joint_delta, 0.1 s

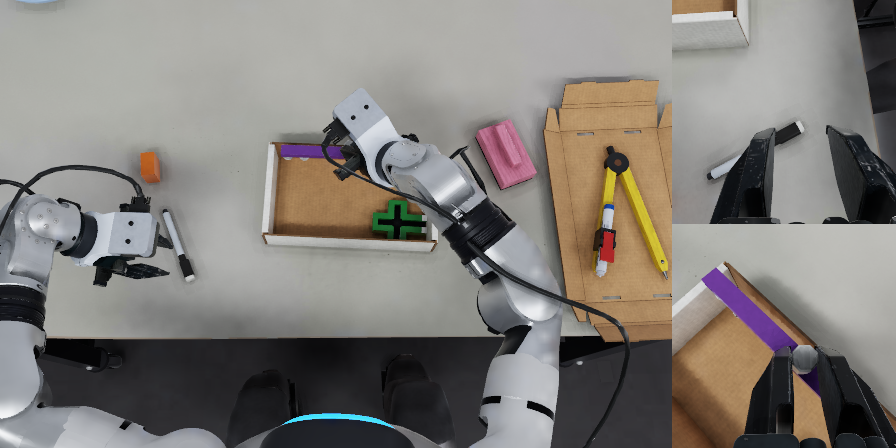R joints -76 -26 52 32 63 56 9, 413 -3 99, 48 46 -75, 69 -73 -1, 14. L joints -62 85 -77 25 -46 -18 -83, 257 227 100, -2 -61 -80, -100 4 -1, 30. Camera 60 6 938, 28 1 -96, 3 -100 0

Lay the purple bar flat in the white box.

R494510517526484479529486 L500500500500500500500499
